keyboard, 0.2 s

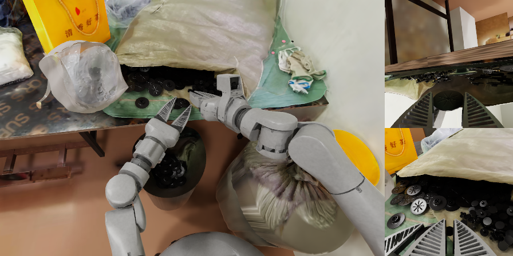R 58 526 420, -44 56 70, 89 20 40, 11. L 16 552 395, 42 11 90, -90 -12 43, 47. Camera 601, 9 87 48, 100 -10 0

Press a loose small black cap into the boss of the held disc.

R> a4 r12 s6 k4 q5 j4 x4 L> a1 f1 x13
